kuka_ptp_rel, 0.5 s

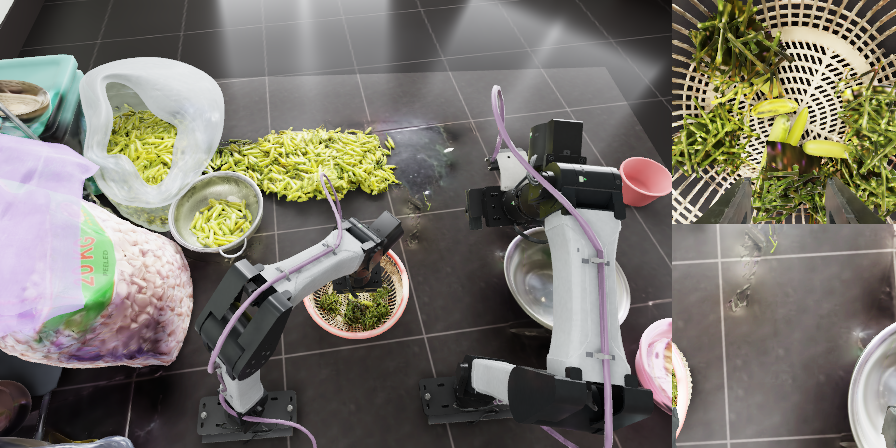R joints -12 75 91 -80 -6 -11, 274 -271 310, 46 0 -89, 1 -100 0, 90. L joints -48 104 75 -58 -4 -46, 235 -13 90, 9 2 -100, -3 -100 -2, 33. Camera -81 35 892, 52 -2 -86, -7 -100 -2

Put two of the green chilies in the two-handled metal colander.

L: PTP_REL {A1 -0.06, A2 0.04, A3 -0.14, A4 0.07, A5 -0.05, A6 -0.36}
L: GRIP(33.4)
